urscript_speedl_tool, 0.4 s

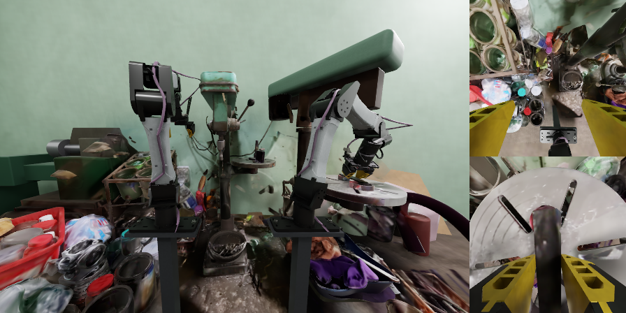R 553 168 630, 7 88 47, 98 2 -18, 34. L -273 -25 691, -2 89 46, 100 1 3, 94. Camera 655, 0 12 99, 100 0 0

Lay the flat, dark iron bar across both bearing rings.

speedl(in_tool([0.001, -0.002, -0.001, 0.00, -0.01, 0.00]), a=5) # right
rq_move(230) # right
speedl(in_tool([0.000, 0.000, 0.000, 0.00, 0.00, 0.00]), a=5) # left
rq_move(0) # left
